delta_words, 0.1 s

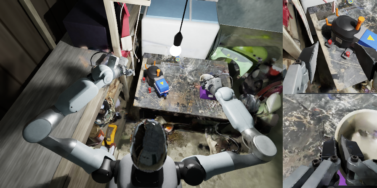R 459 1036 745, -17 60 78, 94 -14 31, 9. L -79 804 683, 38 64 67, 87 0 -49, 50. Camera 1188, -1 85 52, 100 1 0

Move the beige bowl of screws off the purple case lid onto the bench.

R left 49 down 14 away 36 tipaway 0 close 9 L right 0 tipaway 0 close 1
